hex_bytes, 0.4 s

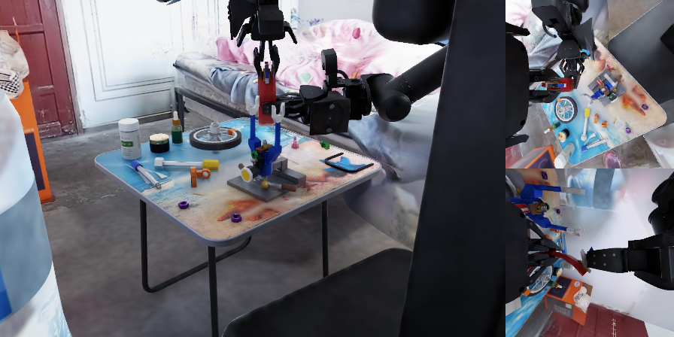R 34 298 1044, -100 6 -8, -9 -22 97, 7. L 32 211 1036, 4 97 25, -100 5 -5, 22. Camera 461, 0 40 92, 100 0 0

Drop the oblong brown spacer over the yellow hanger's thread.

80481780C7E77DE7C0FFF8008097428007FF7F8C0F
